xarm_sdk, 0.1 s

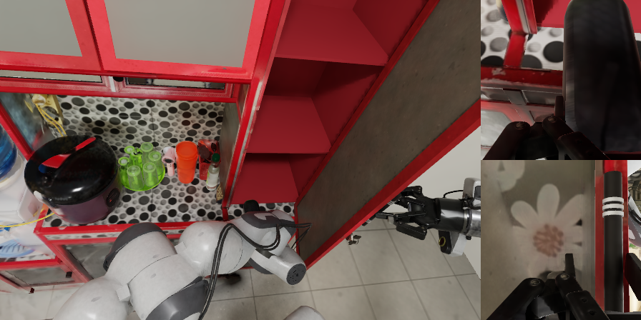R 272 -502 541, 40 81 -43, -90 43 -2, 46. L 432 -309 76, 72 7 -69, 9 -100 -1, 65. Camera -2 -12 1095, 59 -21 -78, -13 -98 17
right.set_servo_cartesian([272.0, -501.7, 541.4, -177.8, 64.6, -113.7])
right.set_gripper_position(445)
left.set_servo_cartesian([432.4, -309.0, 76.3, -179.3, -46.6, 4.8])
left.set_gripper_position(628)

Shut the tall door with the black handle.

right.set_servo_cartesian([275.7, -457.9, 543.4, -179.5, 64.9, -121.2])
left.set_servo_cartesian([405.5, -257.0, 89.6, -180.0, -45.5, 5.3])
left.set_gripper_position(237)
